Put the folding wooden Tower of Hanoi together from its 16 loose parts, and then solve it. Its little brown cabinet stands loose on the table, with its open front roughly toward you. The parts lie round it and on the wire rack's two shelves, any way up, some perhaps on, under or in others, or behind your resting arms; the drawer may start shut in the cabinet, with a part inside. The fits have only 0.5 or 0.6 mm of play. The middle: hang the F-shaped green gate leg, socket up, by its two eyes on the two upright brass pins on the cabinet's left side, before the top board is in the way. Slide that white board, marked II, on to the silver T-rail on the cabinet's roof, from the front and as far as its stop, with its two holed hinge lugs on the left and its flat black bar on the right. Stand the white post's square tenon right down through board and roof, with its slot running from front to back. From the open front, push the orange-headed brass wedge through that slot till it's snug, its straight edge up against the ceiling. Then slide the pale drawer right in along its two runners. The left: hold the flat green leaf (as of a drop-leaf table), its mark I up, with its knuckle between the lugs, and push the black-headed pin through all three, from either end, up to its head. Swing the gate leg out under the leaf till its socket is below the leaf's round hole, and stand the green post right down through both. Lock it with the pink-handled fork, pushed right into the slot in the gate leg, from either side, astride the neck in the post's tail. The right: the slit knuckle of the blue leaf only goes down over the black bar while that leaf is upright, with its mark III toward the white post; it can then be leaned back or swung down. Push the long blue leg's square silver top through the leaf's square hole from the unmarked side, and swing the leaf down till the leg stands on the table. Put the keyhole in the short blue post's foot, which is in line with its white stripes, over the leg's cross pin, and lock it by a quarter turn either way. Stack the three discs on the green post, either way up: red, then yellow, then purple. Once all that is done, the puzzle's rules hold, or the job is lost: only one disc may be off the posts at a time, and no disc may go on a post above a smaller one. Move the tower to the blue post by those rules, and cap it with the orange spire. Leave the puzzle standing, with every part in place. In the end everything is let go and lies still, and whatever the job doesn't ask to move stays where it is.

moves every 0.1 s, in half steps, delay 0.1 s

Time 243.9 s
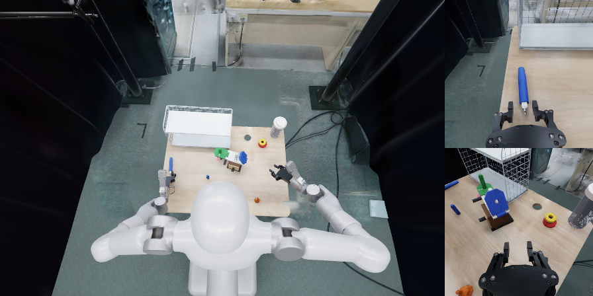C568 R570811349439547564573500569033e627726249 L414848353495551586600500506036e387757251

L503498503
hold
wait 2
L502504512497500500500
L501512523
L499516533
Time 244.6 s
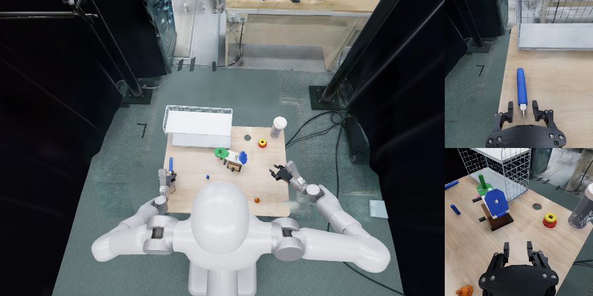C568 R570811349439547564573500569033e627726249 L414849355495552585600500505036e388758252

L497522537
L499520533
L499516527
L500512516
L501508510
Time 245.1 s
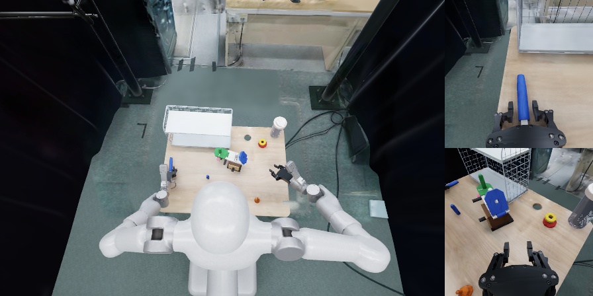C568 R570811349439547564573500569033e627726249 L414853362495551586600500506036e391763256

L501506502497500500465
L502504499497500500464
L502502499500500500477
L500502500500500500482
L500502500500500500482
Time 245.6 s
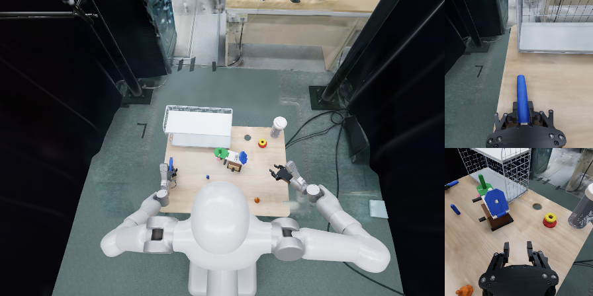C568 R570811349439547564573500569033e627725249 L414853363495552585600500506019e391763256

L500502500500500500482
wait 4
R499496493504496499500 L502494499
R500490487507492499500 L502486499
R467466486523472493500 L499466498
R433440489538452486500 L496450498
R409426498544448484500 L517434504504504502490
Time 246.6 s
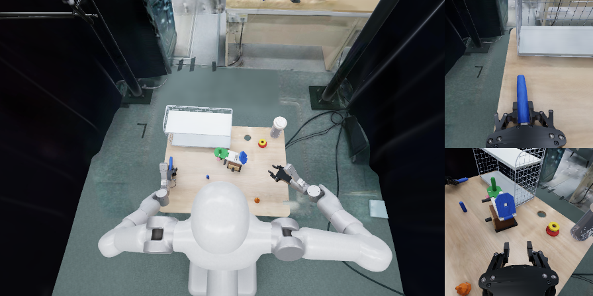C568 R563804346429541557557485581033e627726250 L414847363495552585600499506019e389761256

R401426508545448482500 L536428509508510501490
R395430513547448481500e483580499 L573420514520522499490
R396434520547450478500 L592418516528532499490
R399436526547452475500 L610424514530536498490e508510491
R403438531549454471500 L610426514530534498490e515520493
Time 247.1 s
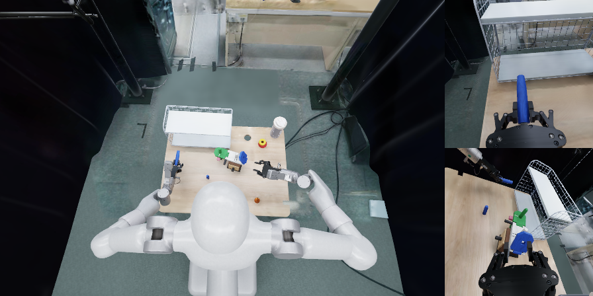C568 R538791346416541534507445583033e623740254 L433827367515535593599501484020e387757255

R409440538552456466500 L612428515533534496490
R414442541553456463500 L614428513533536496490
R422442553554460459500 L612432515531534497490
R425442564557462456500e443544606 L614430516533534498490
R433442570560466457500e443528606 L615430515533536498490
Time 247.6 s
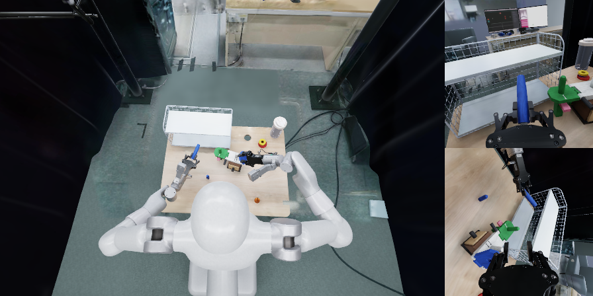C568 R518781359426562527449423538033e613753275 L466807370548504588587509452020e393765260

R442442573559472458500 L615430515533536498490e543542529
R459456563547480465500 L612430515534534497490e550544534
R469466553536486475500 L606430517533532496490
R478488532520492486500 L588438517527530498490
R477498517509496495500 L573446514524526498490
